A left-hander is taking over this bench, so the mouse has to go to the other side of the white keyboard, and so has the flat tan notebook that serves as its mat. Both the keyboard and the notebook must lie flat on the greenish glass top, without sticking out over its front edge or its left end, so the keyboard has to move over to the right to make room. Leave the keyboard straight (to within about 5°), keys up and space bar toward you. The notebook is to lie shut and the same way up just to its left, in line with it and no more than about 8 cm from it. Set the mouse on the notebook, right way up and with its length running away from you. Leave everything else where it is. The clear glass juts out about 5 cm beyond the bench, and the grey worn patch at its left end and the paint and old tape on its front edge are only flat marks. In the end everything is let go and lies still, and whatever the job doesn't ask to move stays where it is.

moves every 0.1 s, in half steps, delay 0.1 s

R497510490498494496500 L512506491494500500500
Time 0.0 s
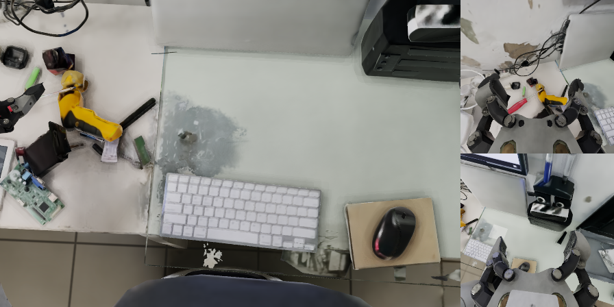C577 R586647313484558580598497521121e625652200 L414672321531526591595498468121e423701204

R493522482498488492500 L523512485488502499500
R488538471495482488500 L545520474482504497500
R484550461493476484500e491530478 L554526465478504497500
R491532474495486490500e499506478 L539514476486504499500e477496477
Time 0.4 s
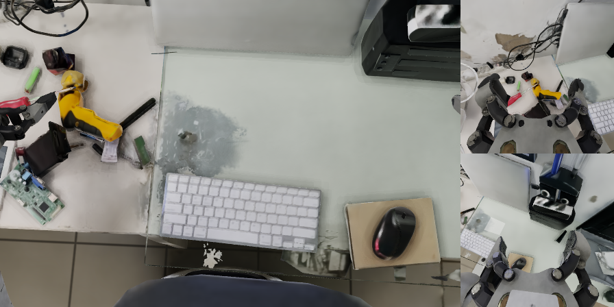C577 R584654307480562576593488535121e624657199 L421677316533537587594493468121e422701203

R493534472493486490500 L539514478486504499500e463492478
R488544465493478484500 L548526467478504499500
R488538471495484488500 L545520472482506499500
R488536471495482488500e499502474 L545518472482506499500e457488486
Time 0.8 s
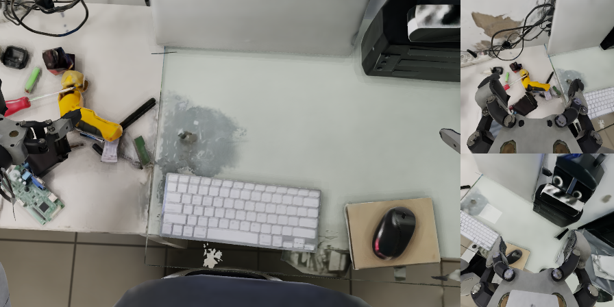C577 R582660302477566571588483545121e623660195 L428680312535546582594488467121e418701200

R486544463495476484500e500496468 L552524465476504497500e445484487
R490540468493484486500 L544522470482504501500
R490540468493484488500 L547520472482506499500
R488546463493478484500 L554526465476506497500e458486506
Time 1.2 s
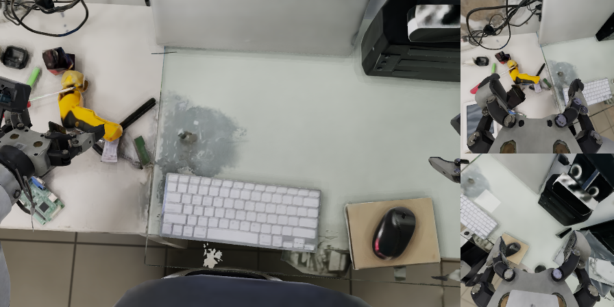C577 R579668295474572565577475559121e622661190 L438686305538558572592480467121e411698199

R490538470493484488500e501492476 L545516474484504499500e444480503
R490536470495482488500e503484472 L543520472482506501500
R488546461493476482500 L552526463476506499500
R490540466493484486500 L543516474484504499500e463482518
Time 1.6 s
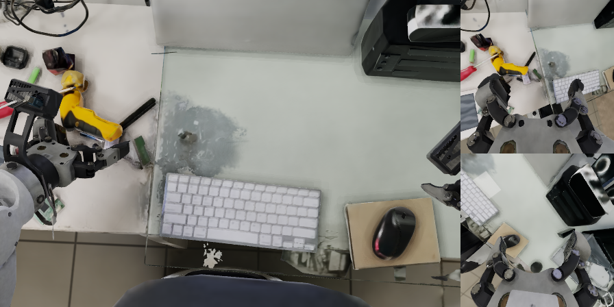C577 R577676289472576559566470569121e621661186 L447690299540567562591474468121e404696201

R490538468493484488500 L545518474484504499500e449474521
R488544463493478484500e501486476 L552524465478504499500
R488536471495482488500e505478476 L543518472482506499500
R490540466493480486500 L543520474482506499500e460470536
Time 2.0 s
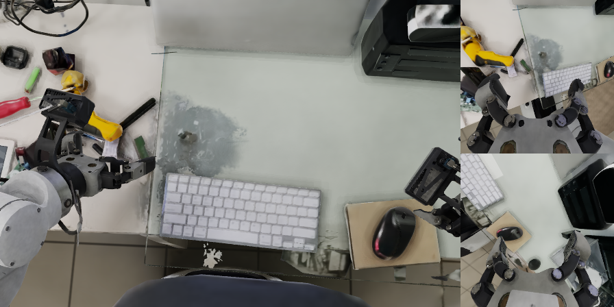C577 R574684282473581551551467579121e621661182 L457694293543575550590468470121e396691207

R490548460493476482500 L550528469476504499500e456466546
R490536468495484488500 L537522476482506501500
R486540467493482488500e503480484 L539526480482506499500
R486550459493476482500e505472484 L549536475476504497500e492484544
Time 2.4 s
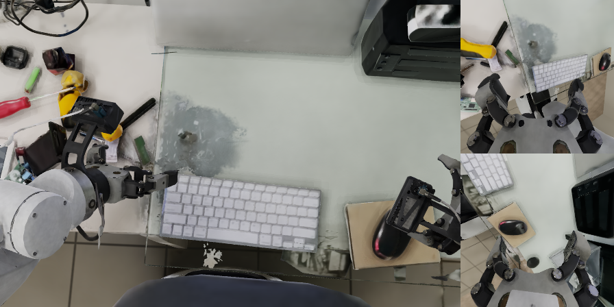C577 R572692276474586545535465587121e620660179 L466700287545581537589462473121e391687215

R490538466493482486500 L535528482482504499500e486480537
R490540468493482488500 L531532488482504499500
R490552468493478482500 L539540488476504499500
R488544471493484488500e508474504 L533532488482502499500e504492534
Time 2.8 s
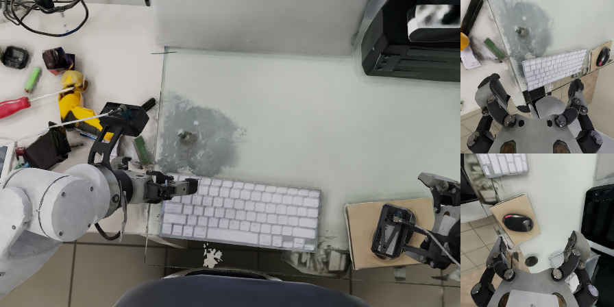C577 R570702269479590537518466592121e621656177 L474707283547585522588457478121e391685222

R493538478495486490500e510472503 L524522495488502499500e493486526
R497540480495486488500 L516524497488502501500
R493538480495488490500 L516522499490502499500
R495530482498490492500 L516518497492502498500
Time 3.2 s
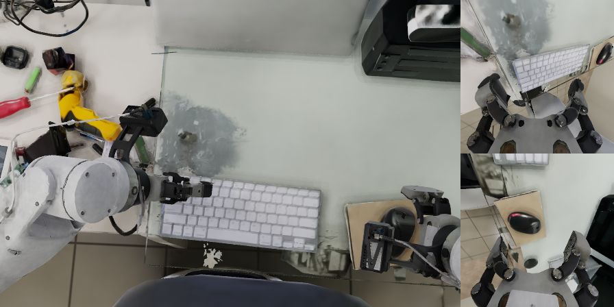C577 R569708266481592533508468594121e622653178 L478711283548586516587455480121e391684226

R495522486498492494500 L512512499494502500500e485478523
R495518490500494496500 L508510500494500500500e479470525
R498516492500494496500 L498510504
R498514492e506478508 L504508500498500500500
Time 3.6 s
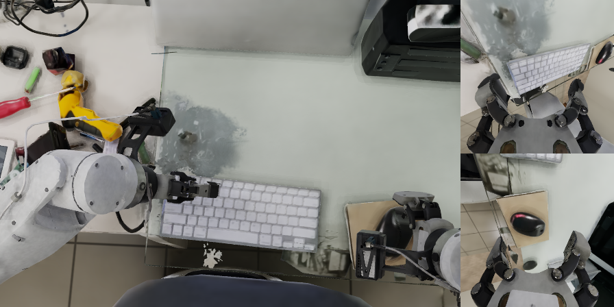C577 R569713264482594530500469595121e623651179 L480714282549587511587454482121e390681230

R498514492500496496500e509474510 L504506500496502498500
R500516492498494494500 L506506500e489480517
R498514494498496496500 L506506502e485476521
R498510494 L498506504498500504500
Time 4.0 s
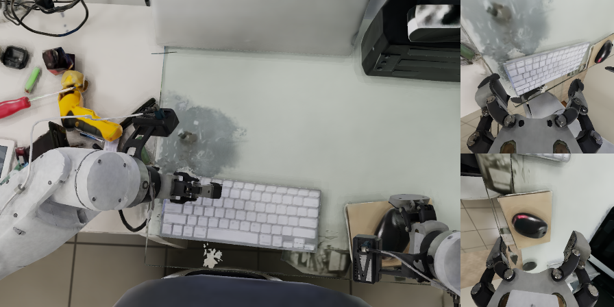C577 R568716263484594529497470595121e624649180 L481715282550586509586452482121e390680231

R500504496
hold
hold
hold
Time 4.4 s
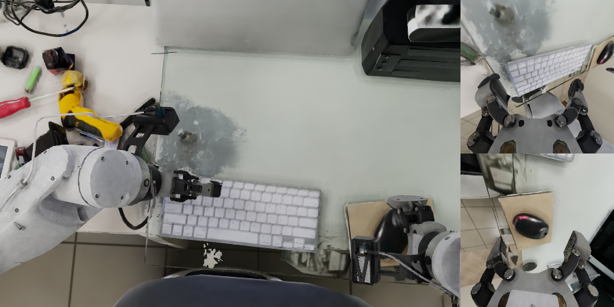C577 R568716263484594529497470595121e624648181 L481715282549587508586453482121e389678233

R500518498
R500534498502500500500
R502540496
R502540494500500500500
R502534496
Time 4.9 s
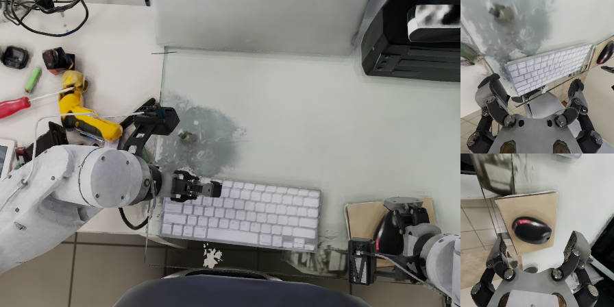C577 R568722263484594531497468595121e624648181 L481715282549587508586453482121e389678233

R500528494
R500516508
R499506520e512472541
R500496534506502500500e510476538
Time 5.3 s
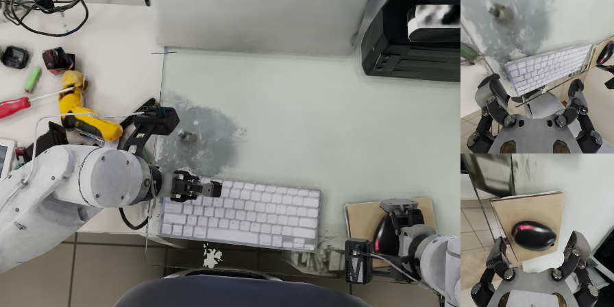C577 R568726265484594531497468595121e625646184 L481715282549587508586453482121e389678233

R500494538512504499500
R501492554518508501500
R499490566520510501500
R502492572514510497500
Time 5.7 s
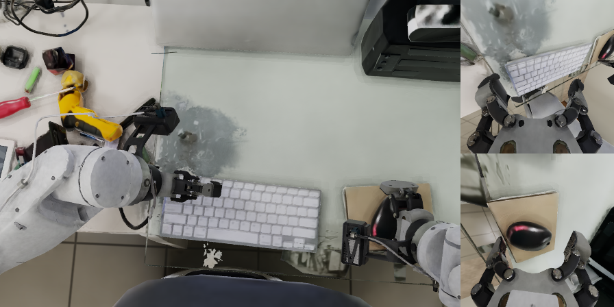C577 R568725273484590540502459591121e626643191 L481715282549587508586453482121e389678233

R502496574506506498500
R502498546
R505498548502504498500
R501498564500508500500
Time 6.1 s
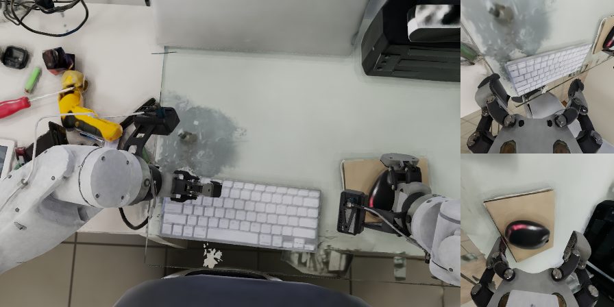C577 R568724285487589545506456589121e626636205 L481715282549587508586453482121e389678233

R503498548
R502498546502502498500
R503502556500506500500
R505498562502506498500
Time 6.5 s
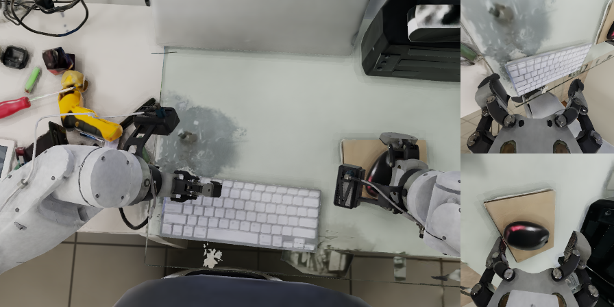C577 R568724295489589545510456589122e624631216 L481715282549587508586453482121e389678233

R505500550500504498500
R501490524
R502480504
R502462494
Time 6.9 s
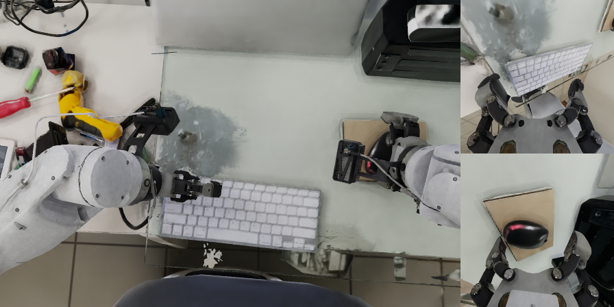C577 R569723302491589545511456589122e622628222 L481715282549587508586453482121e389678233

R502448496
R502448502
R502456502
R502474502
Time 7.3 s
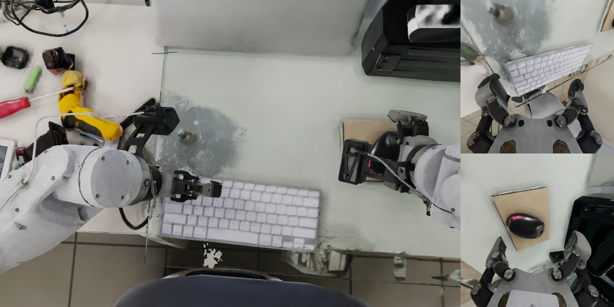C577 R570714301491589545511456589122e623627218 L481715282549587508586453482121e389678233

R500488504
R500496502
hold
R500496502
hold
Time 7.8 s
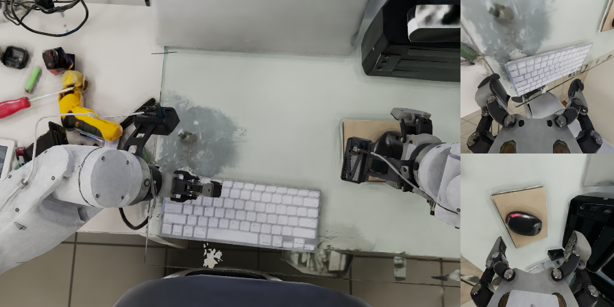C577 R570713301490589545511456589122e624627217 L481715282549587508586453482121e389678233

hold
hold
hold
R500500500498506502500 L500502498506500498480
R502500500496510504500 L498504498512500497480
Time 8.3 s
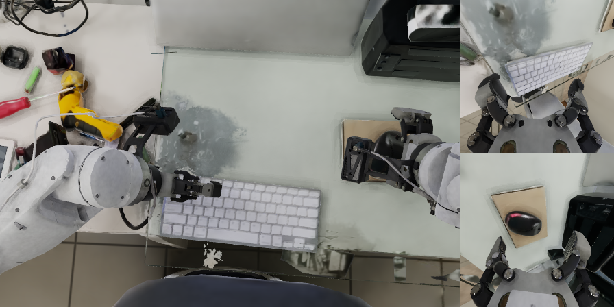C577 R570713301491589545514456589122e624627217 L481716282550586510586453482113e388679231

R504502502492514506500 L496506496520500499488
R506504502488520509500 L496508496526500499500
R506504502487524511500 L496510492528502497500
R506504502485526511500 L493510490532502496500
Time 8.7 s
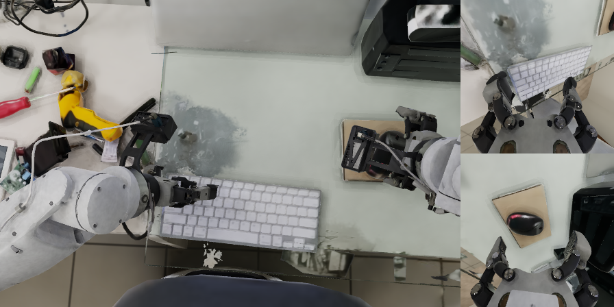C577 R570713301490591539529465589122e623626219 L481717283551582525585455473101e385679224

R508504502485528511500 L493512490532500496500
R508504502487528511500 L495512486528500497500
R508504502487526511500 L495512488522500497500
R508504502485526511500 L497512488516502499500
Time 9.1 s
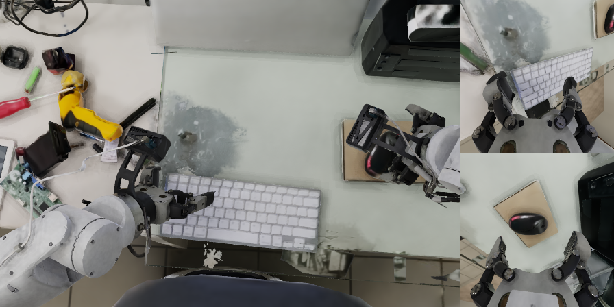C577 R572713301489594531549478584122e622625221 L480718283553573543584460464101e381678214

R508504502485528511500 L498518492508502500500
R508506502485528511500 L500524494
R508506502485526511500 L510518495
R508506502487526511500 L522506495
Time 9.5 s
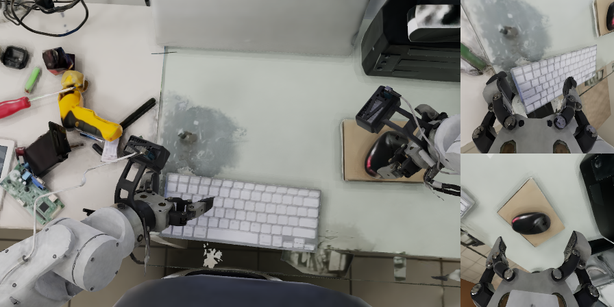C577 R573714301486596522566493574122e621625223 L480722282553572545584461463101e382679211

R508504502487528511500 L536498496
R506506500485528511500 L542500496e539536510
R506506502485526511500 L552498491500500500500e547540510
R508506502485526511500 L556498491
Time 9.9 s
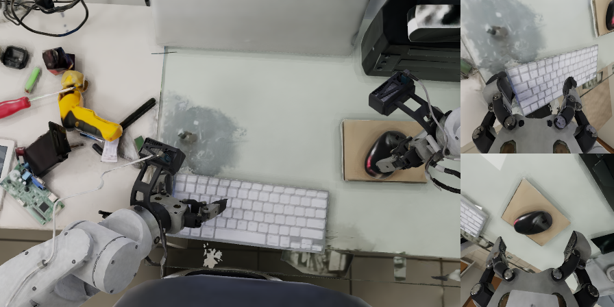C577 R574715301481597515580506560122e620625225 L487722281552572546585462463101e388684213

R508504502485528511500 L560498491500500498500
R508504502485528511500 L558498491
R508506502485526511500 L555498489500500498500
R508506500485526511500 L556498491e560534497
